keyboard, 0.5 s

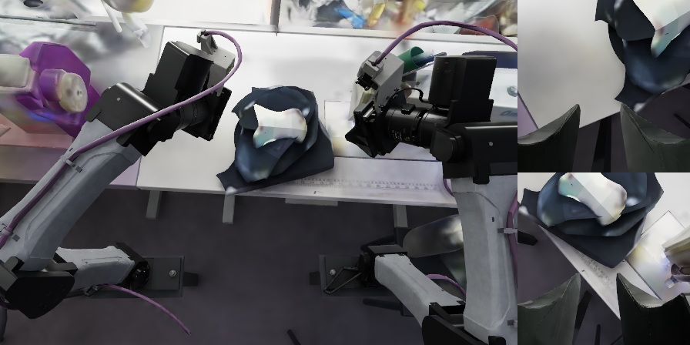R 183 534 273, -55 65 53, 69 1 72, 35. L -103 580 319, 25 78 58, 88 6 -46, 38. Camera 818, 0 94 33, 100 0 0

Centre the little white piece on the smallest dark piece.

R> x1 L> d56 f23 s1 i2 q4 l2 x6
